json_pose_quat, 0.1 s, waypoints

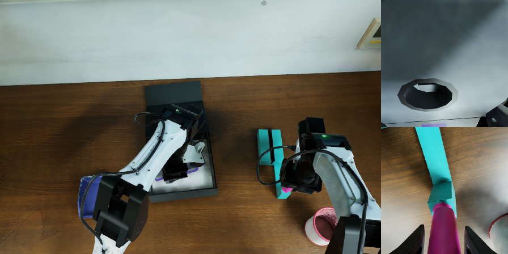R 317 -281 96, -2 5 -100, -31 -95 -4, 33. L 388 66 62, -13 27 -96, -96 -27 5, 67. Camera 60 -7 941, 47 0 -88, -3 -100 -1
{"right": {"position": [0.317, -0.281, 0.096], "rotation": [0.022, -0.987, 0.157, 0.013], "gripper": 0.033}, "left": {"position": [0.388, 0.066, 0.062], "rotation": [0.067, -0.787, 0.599, 0.134], "gripper": 0.067}}

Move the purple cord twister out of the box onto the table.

{"right": {"rotation": [0.021, -0.954, 0.297, 0.016]}, "left": {"position": [0.393, 0.060, 0.069], "rotation": [0.074, -0.792, 0.597, 0.103], "gripper": 0.066}}
